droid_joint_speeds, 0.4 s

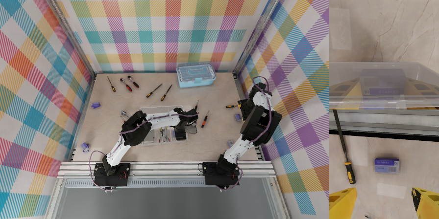R joints -28 104 77 -54 -1 57, 322 -481 87, 14 -7 -99, -99 -8 -14, 73. L joints -61 128 99 -55 3 24, 208 -90 21, -1 -9 -100, -100 -8 1, 50. Camera -162 6 950, 51 0 -86, 0 -100 -1

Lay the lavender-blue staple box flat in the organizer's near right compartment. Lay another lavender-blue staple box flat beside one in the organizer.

[0.00, 0.00, 0.00, 0.00, 0.00, 0.00, 0.21, 0.00, 0.00, 0.00, 0.00, 0.00, 0.00, 0.59]
